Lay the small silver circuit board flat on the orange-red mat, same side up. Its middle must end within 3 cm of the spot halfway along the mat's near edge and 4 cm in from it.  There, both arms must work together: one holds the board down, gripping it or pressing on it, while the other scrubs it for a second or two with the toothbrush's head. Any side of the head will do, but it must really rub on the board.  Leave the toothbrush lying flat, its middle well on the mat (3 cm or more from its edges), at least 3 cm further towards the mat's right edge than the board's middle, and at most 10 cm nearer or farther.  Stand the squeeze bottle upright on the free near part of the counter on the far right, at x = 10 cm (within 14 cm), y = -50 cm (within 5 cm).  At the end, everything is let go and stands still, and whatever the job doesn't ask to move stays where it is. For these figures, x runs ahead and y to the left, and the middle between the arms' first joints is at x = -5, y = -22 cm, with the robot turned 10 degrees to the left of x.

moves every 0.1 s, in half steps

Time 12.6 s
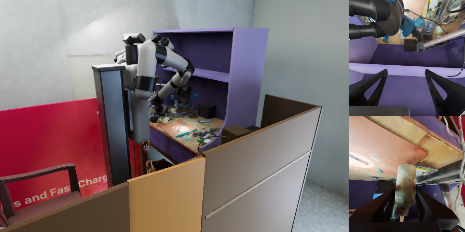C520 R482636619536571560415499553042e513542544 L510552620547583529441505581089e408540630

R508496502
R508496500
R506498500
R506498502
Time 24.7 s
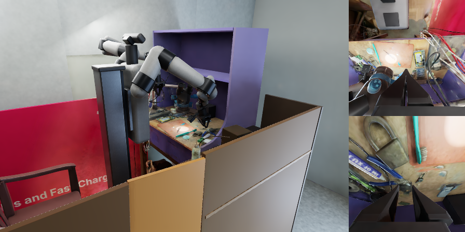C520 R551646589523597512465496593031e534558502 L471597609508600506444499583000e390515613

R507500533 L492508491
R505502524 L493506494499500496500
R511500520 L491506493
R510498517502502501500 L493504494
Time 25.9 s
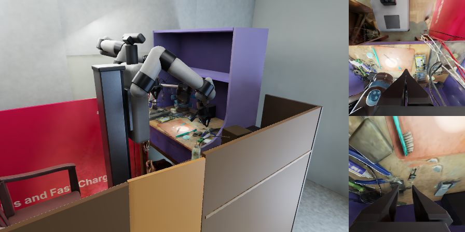C520 R553647596523596513466496594031e533561508 L468601606508600506444500583000e388515610

R505496505 L509486507504502493500
R503496503 L500496500
R503498503 L494502498
L496504499
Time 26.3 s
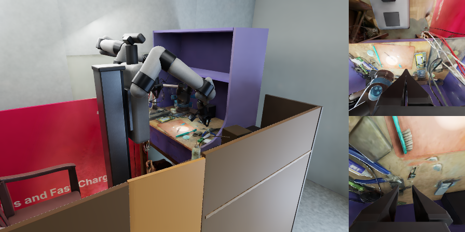C520 R554647597523596513467495594031e533561509 L469600606510599506445500583000e388514609

hold
L501500504
hold
hold
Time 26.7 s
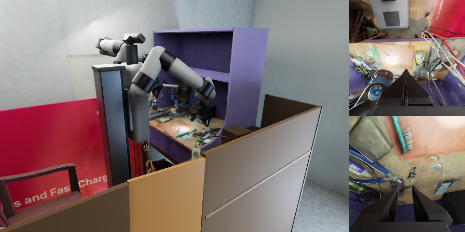C520 R554647597523596513467495594031e533561509 L469600606510599507444500583000e388514609

hold
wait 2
R492512512496516505495
R485524525494530513495
R475532522494524513500
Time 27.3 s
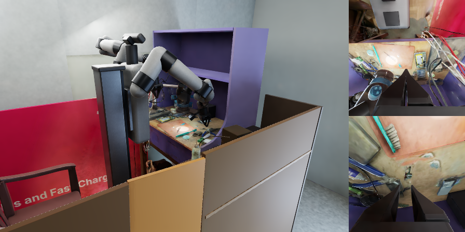C520 R553649600521597509478495597026e532564513 L469600606510599507445500583000e388514609

R474536511495514509500
R486532498496508505500
R495522495
R499516498
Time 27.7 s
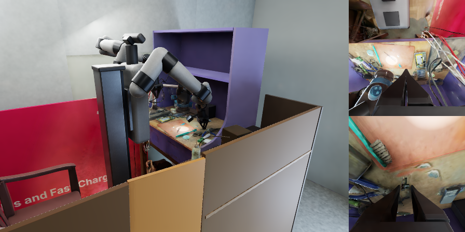C520 R550655600518598506483497598026e530567515 L469600606510599507445500583000e388514609

R500514500
R498512499500500500473
R499510498500500500473
R497510497500500500483
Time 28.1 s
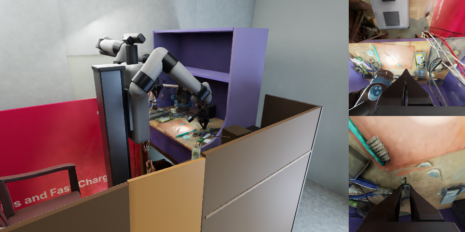C520 R551655601519598506483497598017e530567516 L469600606510599507445500583000e388514609

R497508497500502500483
R497508497500502500483
R497490495
R498474493
R501458473501486498490
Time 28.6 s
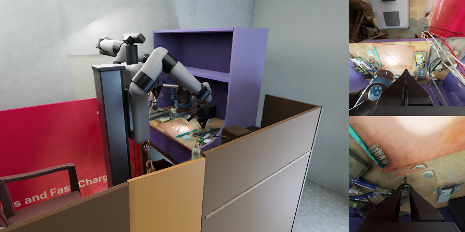C520 R548653601517598508481495598017e531567514 L469600606510599507445500583000e388514609

R518452445498474491490
R529462458499482489490
R527476487500496492490
R508486502
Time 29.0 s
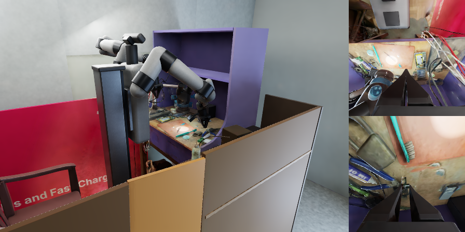C520 R551649594519598509472497596017e533562508 L469600606510599507445500583000e388514609

R505488505
R505488505
R505486504
R505488504
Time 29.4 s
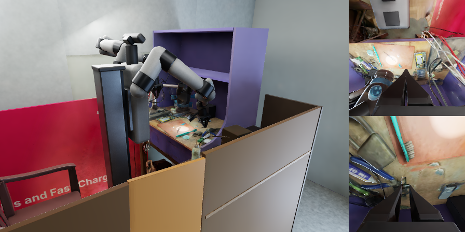C520 R551648594520598509471497596017e533562508 L469600606510599507445500583000e388514609

R503492503
hold
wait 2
R485500473
R469502449
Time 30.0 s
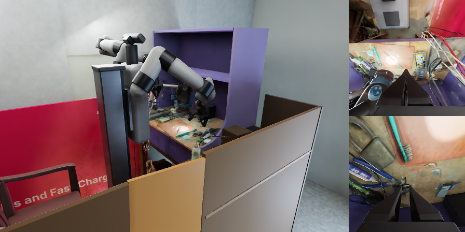C520 R548647593521597510470496595017e534560505 L469600606510599507445500583000e388514609

R463506431
R485504450
R479500457
R466498451
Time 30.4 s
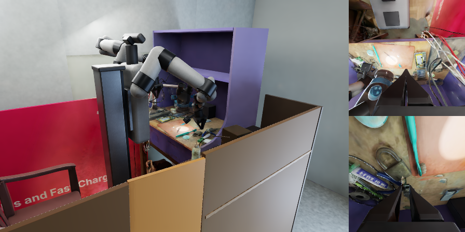C520 R542647583521597510471497596017e534558496 L469600606510599507445500583000e388514609

R452502443
R456504444
R452498457
R447498466501502498490
